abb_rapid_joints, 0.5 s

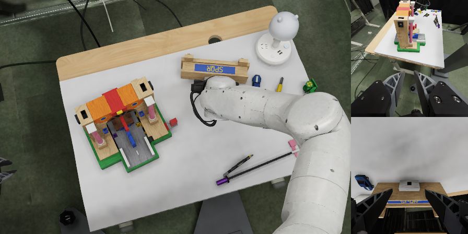R joints -19 -53 -31 -68 -46 2 35, 532 -288 87, 49 -19 -85, 35 94 -1, 75. L joints 61 -19 -44 -78 -26 -1 -65, 389 327 222, 15 -61 -78, -97 -24 0, 21. Camera 83 -37 1230, 31 -8 -95, -26 -96 0
T_ROB_R: MoveAbsJ [-19.4,-53.3,-30.9,-67.5,-46.0,2.3,34.9], vmax, fine, tool0;
T_ROB_R: g_MoveTo 75.5;
T_ROB_L: MoveAbsJ [60.9,-19.1,-44.1,-77.6,-26.5,-0.8,-65.1], vmax, fine, tool0;
T_ROB_L: g_MoveTo 21.4;

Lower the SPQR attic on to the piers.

T_ROB_R: MoveAbsJ [-21.9,-56.4,-30.6,-60.9,-45.4,0.9,31.9], vmax, fine, tool0;
T_ROB_R: g_MoveTo 75.1;
T_ROB_L: g_MoveTo 22.0;
